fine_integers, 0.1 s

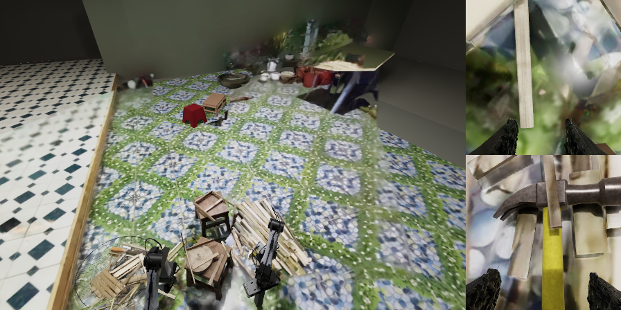R 254 -443 93, 51 17 -84, 27 -96 -3, 62. L 275 239 128, 29 19 -94, 73 -68 9, 35. Camera -474 53 1710, 74 -28 -61, -36 -93 0
25443,-44271,9266,-28947,-3843,-8414,6248,27469,23872,12848,-27746,-12310,-5419,3506

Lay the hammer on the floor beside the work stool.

26928,-45347,7607,-28701,-4687,-9572,6226,27453,23873,12840,-27736,-12308,-5400,3614
